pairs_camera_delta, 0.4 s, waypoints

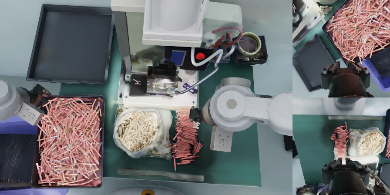R 149 65 868, -11 15 98, -99 -14 -9, 14. L -329 1 968, 9 -3 100, -55 83 8, 23. Camera 1009, 0 -34 -94

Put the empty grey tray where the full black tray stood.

R: position x=+147 y=-27 z=-13 rotation rx=+2.1 ry=+4.0 rz=+4.0 grip=-1 | L: position x=+27 y=-49 z=+40 rotation rx=+2.1 ry=-1.7 rz=-26.8 grip=+1
